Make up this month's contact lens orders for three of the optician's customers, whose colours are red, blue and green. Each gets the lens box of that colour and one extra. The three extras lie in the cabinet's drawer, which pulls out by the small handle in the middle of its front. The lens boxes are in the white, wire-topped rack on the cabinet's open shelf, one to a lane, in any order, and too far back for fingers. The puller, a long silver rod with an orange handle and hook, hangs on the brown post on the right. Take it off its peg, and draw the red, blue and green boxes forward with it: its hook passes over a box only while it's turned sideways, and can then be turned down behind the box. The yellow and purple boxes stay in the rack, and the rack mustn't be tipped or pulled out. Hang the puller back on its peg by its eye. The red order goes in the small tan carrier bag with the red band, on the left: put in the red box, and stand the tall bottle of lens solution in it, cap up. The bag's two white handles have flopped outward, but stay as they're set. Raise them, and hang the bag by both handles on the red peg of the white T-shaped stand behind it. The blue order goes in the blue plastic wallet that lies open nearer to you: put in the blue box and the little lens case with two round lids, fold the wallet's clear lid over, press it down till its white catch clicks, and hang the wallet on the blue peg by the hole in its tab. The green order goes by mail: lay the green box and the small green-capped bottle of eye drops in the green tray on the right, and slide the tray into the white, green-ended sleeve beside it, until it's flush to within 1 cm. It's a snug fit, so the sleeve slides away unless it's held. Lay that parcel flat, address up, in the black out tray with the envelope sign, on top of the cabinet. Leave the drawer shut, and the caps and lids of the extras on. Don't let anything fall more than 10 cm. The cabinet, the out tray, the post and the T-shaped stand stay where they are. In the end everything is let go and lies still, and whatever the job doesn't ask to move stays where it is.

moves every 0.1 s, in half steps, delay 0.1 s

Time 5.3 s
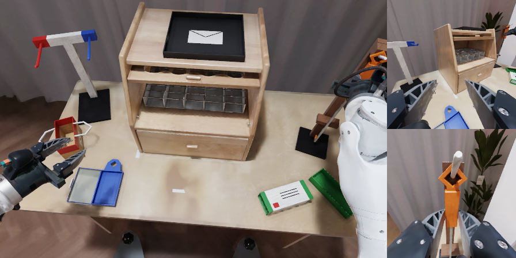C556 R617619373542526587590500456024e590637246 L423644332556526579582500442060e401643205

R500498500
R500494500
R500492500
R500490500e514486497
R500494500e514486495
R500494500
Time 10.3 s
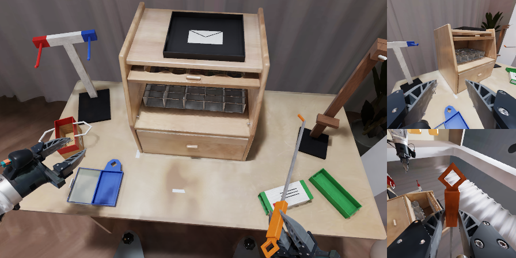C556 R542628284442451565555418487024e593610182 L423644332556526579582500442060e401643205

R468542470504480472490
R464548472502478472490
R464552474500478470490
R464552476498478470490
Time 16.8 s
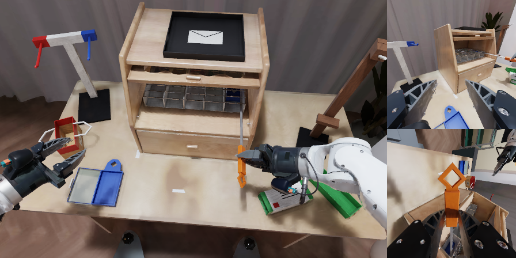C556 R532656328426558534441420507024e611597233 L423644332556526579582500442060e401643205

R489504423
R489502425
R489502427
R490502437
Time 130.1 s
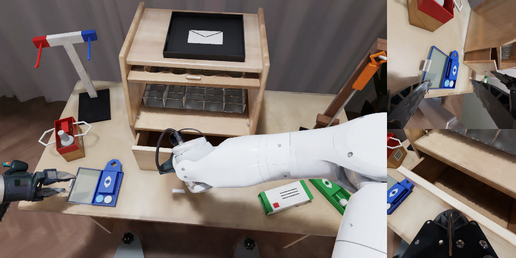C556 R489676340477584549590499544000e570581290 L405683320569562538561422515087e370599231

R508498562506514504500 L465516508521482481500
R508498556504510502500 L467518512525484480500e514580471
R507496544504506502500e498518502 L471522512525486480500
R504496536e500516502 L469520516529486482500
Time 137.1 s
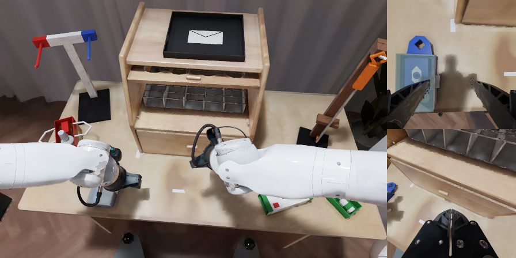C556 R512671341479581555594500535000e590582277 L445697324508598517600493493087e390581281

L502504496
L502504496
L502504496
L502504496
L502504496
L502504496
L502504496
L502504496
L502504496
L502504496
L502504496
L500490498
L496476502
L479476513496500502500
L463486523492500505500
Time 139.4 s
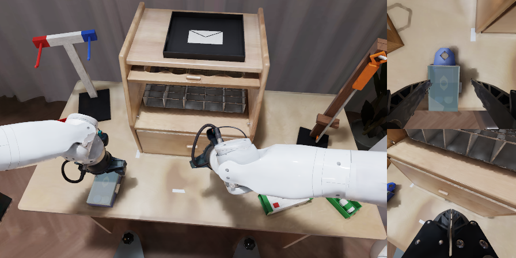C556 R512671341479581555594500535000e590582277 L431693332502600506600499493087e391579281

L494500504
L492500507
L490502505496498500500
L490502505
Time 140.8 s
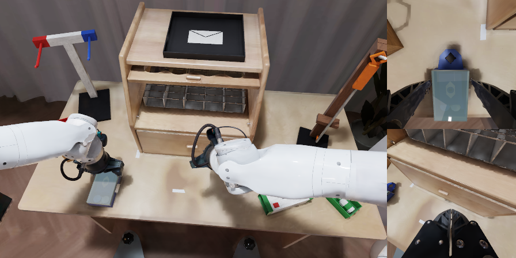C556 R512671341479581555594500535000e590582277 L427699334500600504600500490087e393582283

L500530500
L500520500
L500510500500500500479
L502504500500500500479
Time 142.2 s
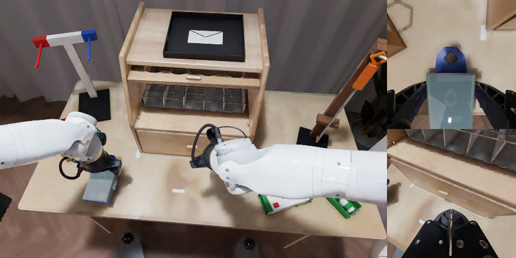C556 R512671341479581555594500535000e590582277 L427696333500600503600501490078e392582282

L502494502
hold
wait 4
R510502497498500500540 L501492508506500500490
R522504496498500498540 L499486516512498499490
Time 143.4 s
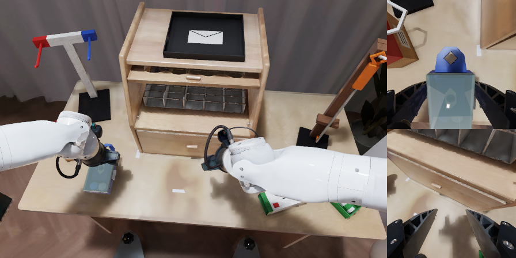C556 R522673339480584551593500537068e596582270 L426689342499598522600503493078e388580277

R567512485494498496500 L497458548534494502490
R567512483492498497500e533516452 L497458550534494502490
R567512485492498497500e531518450 L497458548534494502490
R567514489494498496500 L497458550534494502490e487514485
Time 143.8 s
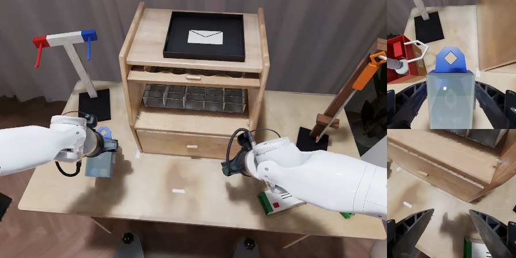C556 R536675335481587546592499540076e603583260 L425680353495589546600506499078e384580274

R569514489494498496500 L497458548532494502490e489516489
R571514487492498497500 L497460548532494502490
R571512487492498497500 L495460548534494502490
R569512487494500494500 L495462546534494502490
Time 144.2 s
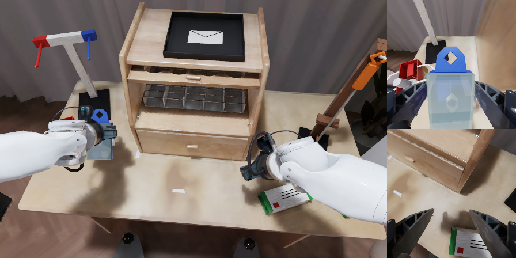C556 R550678332482590540590499543076e607585251 L424670364491574567600507506078e383582272

R571512489494500494500 L495462546532496502490
R569512487492498497500 L497462548532496502490
R571512489494498496500 L495460550534494502490
R571512487494498496500 L495460550532494504490
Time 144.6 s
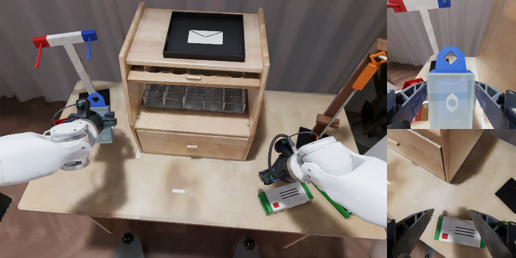C556 R563681329484592535589499545076e609586244 L422661374488555583599505511078e384583274

R571514485492500497500 L493460551532494504490
R571512487492500497500 L494458553534494502490e515526521
R571512487494498496500 L493460551534494502490e517530521
R571512489494498494500 L493460551534492502490
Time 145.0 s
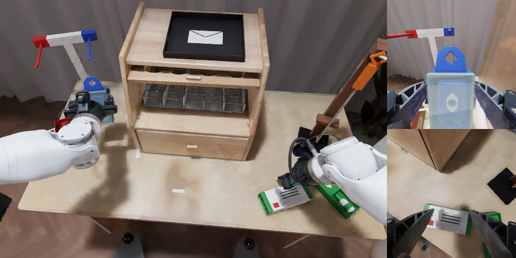C556 R577683326485594530588499547076e610587239 L421652385483532593598504517078e387587278

R571514487492498495500 L495460548532494502490
R571512487492498497500 L495462548532494504490
R573512487494500496500 L495472536524494502490
R571512487494500496500 L498482524516498501490
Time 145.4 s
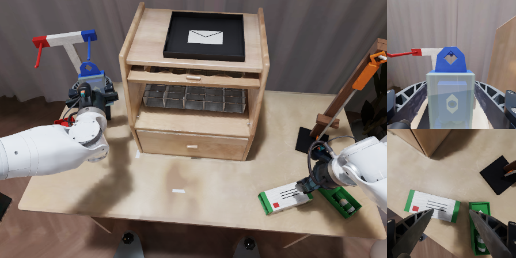C556 R591686323487596524587499550076e611588237 L420644395478509597598500522078e393590284

R571514487492498497500 L497490512508498501490
R571514487494498494500 L500498504
R569512487494498494500e500506502
R561510488494498496500
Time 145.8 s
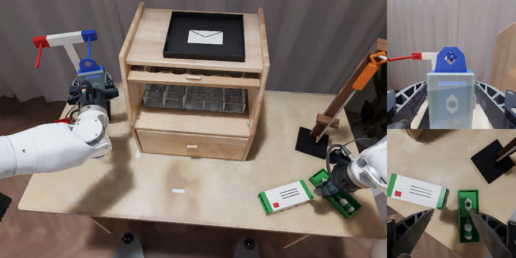C556 R605689320490598518585499552076e611588238 L420642397477504597597500523078e395592285

R544508493
R536506496496500498500
R534506494
R534506494498500496500
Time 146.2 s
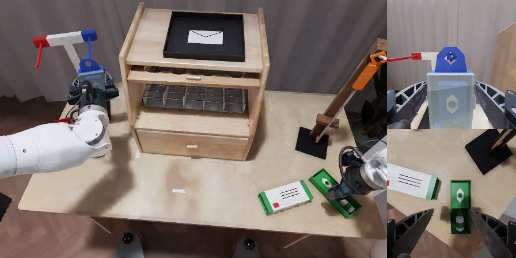C556 R614690318490598515585500553076e611588239 L420642397477504597597500523078e395592285

R526506492496500496500
R520506495
R514504499
R514504497
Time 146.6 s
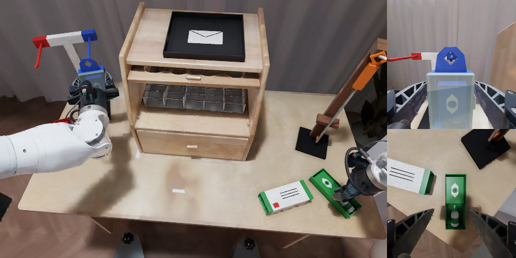C556 R619691317492599513585500553076e610588240 L420642397477504597597500523078e395592286

R514502497498498500500
R518504497
R516504497
R510502497
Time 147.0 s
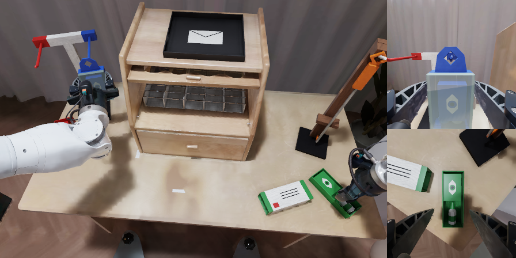C556 R621691317492599513584500554076e610588241 L420642397477504597597500523078e395592286

R504502500
hold
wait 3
L498502506
L497502512
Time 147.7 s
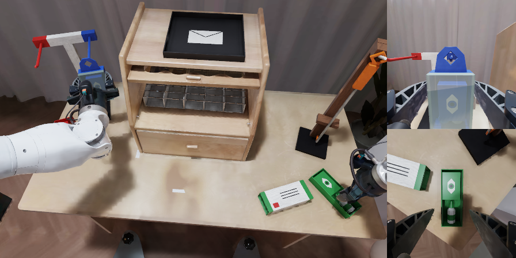C556 R622692317492599512584500554076e610588241 L420642397477504597597500523078e395592286

L496504522
L494506530502502500490
L490508533
L486512533
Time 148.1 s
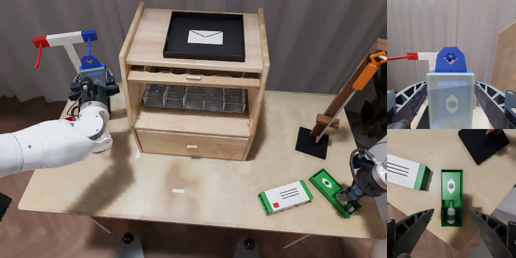C556 R622692317492599512584500554076e610588241 L419643402478503597597500522078e397593287

L490506533
L492502529
L492500525
L495502514
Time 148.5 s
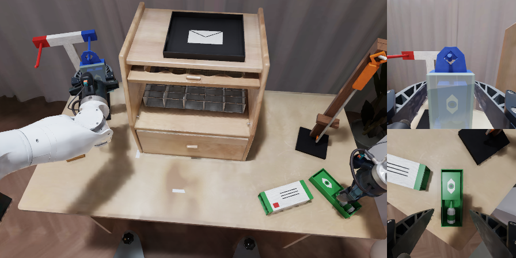C556 R622692317492599512584500554076e610588241 L417644408478503597597500522078e400596289

L497504512
L497506512
L495506512
L495504512
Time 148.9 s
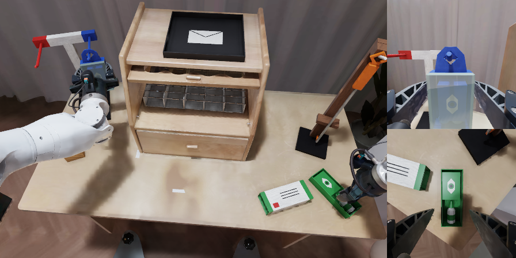C556 R622692317492599512584500554076e610588241 L417645411478503597597500522078e402597290

L499506508
L500508504
L500506500498500500514
L500502500500500500511
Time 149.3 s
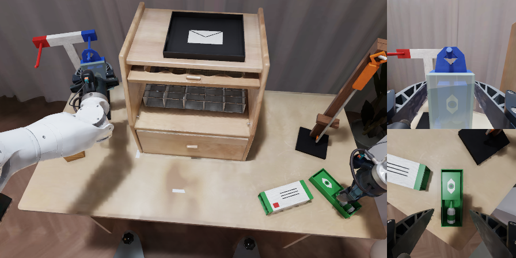C556 R622692317492599512584500554076e610588241 L416646412477503597597500523079e403598291

L500502500500500500508e496508496
hold
L496506498
L494504498
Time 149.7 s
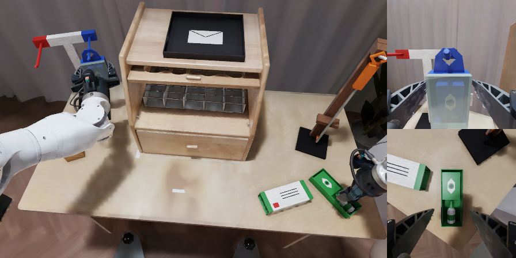C556 R622692317492599512584500554076e610588241 L417646413478502597597500522087e403599291

L496502498
hold
hold
hold
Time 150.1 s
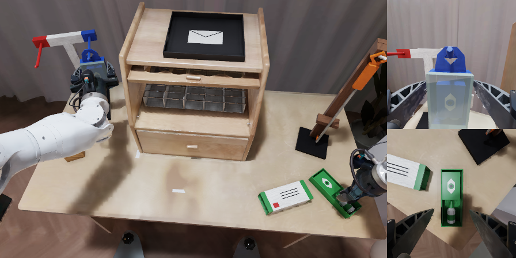C556 R622692317492599512584500554076e610588241 L416646412477503597597500523087e403599291

hold
hold
hold
hold
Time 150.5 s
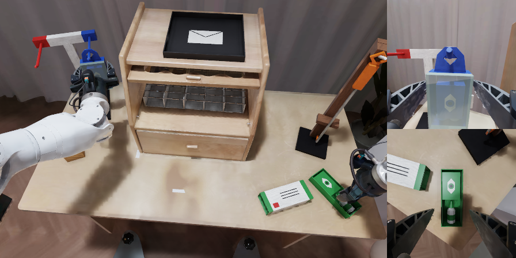C556 R622692317492599512584500554076e610588241 L416646412477503597597500523087e403599291

hold
hold
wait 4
L503500490
L505500480
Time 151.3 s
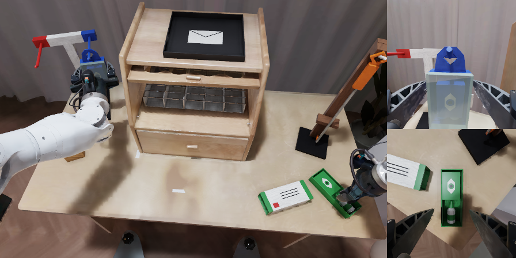C556 R622692317492599512584500554076e610588241 L416646412477503597597500523087e402599290

L511498461
L516496445
L514504439
L510508439498500498500
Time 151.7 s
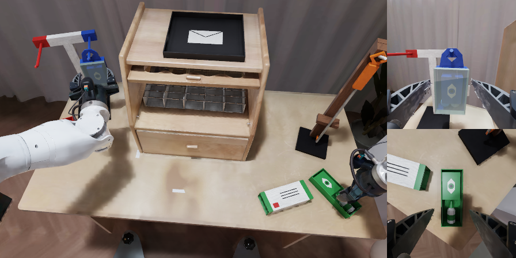C556 R622692317492599512584500554076e610588241 L418646403477503597597500523087e398597287

L494518440494498498500
L488524445492500499500e464506466
L478528443492498499500e463510462
L478530443492496495500
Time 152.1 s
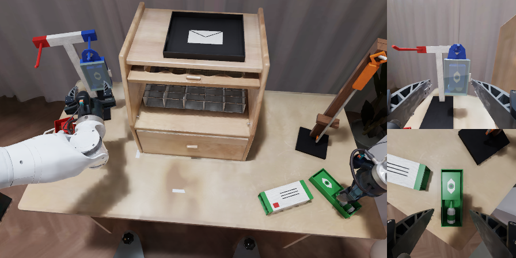C556 R622692317492599512584500554076e610588241 L416650391476507597597501524087e391596282

L482528445492498497500
L480532443492498497500
L478534443490496497500
L478534443490496497500
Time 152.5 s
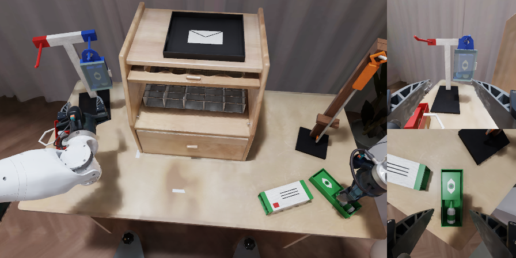C556 R622692317492599512584500554076e610588241 L411656379473513595596499527087e385596275

L480534445488498497500
L478536443488496497500e475508460
L480536445488496497500e477510459
L480536447488496495500
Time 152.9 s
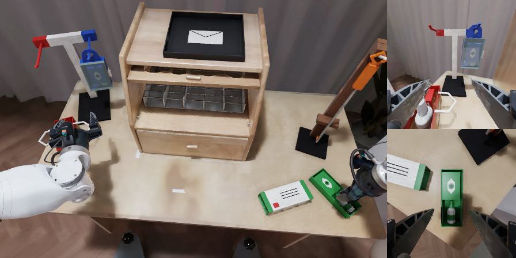C556 R622692317492599512584500554076e610588241 L406663367471522593595500530087e380597268

L480534449490496495500
L478538445490498497500
L478538447490498497500
L483536455490498497500
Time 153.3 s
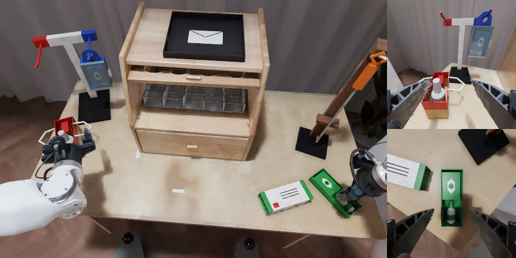C556 R622692317492599512584500554076e610588241 L401670357469529590595500533087e377597261

L490526469494498496500
L490520473496498498500
L490520475494498498500
L490518477
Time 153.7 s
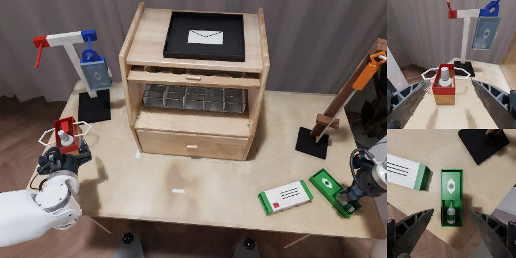C556 R622692317492599512584500554076e610588241 L398675350468534588594500534087e375597258

L493514482
L495512486498500498500
L497510490
L497510488496500500500
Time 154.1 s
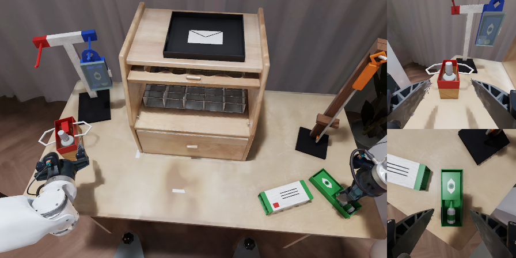C556 R622692317492599512584500554076e610588241 L397677347467536588594500535087e374597256

L495512486
L495510488
L497508490498500498500
L500506494
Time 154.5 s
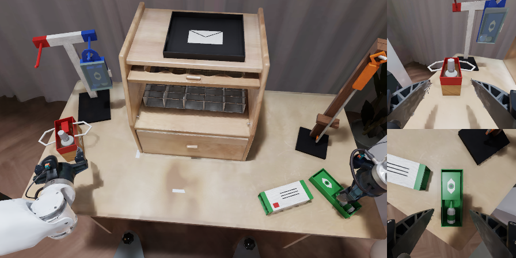C556 R622692317492599512584500554076e610588241 L396679345467537587594500535087e374598255

L500504498
hold
hold
L497510510
L493516521
